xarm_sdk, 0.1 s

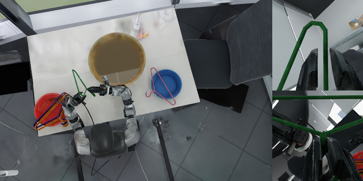R 319 49 328, 14 89 44, 69 24 -68, 10. L 269 63 442, 13 -70 70, -73 -55 -41, 17. Camera 25 -171 1478, 20 -4 -98, -20 -98 0
right.set_servo_cartesian([319.4, 49.2, 327.6, -57.0, -35.5, -29.3])
right.set_gripper_position(102)
left.set_servo_cartesian([268.6, 63.3, 442.0, -30.2, -35.4, 145.8])
left.set_gripper_position(171)

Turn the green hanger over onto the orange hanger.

right.set_gripper_position(0)
left.set_servo_cartesian([264.9, 57.3, 442.2, -31.3, -35.4, 145.3])
left.set_gripper_position(169)
